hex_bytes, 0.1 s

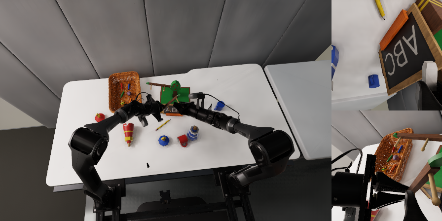R 50 767 438, -73 35 58, 65 60 46, 31. L -28 832 454, 53 74 41, -43 -18 88, 9. Camera 982, -1 88 47, 100 1 0

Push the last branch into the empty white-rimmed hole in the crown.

803807806800800800AE18057FC802800800800FFF
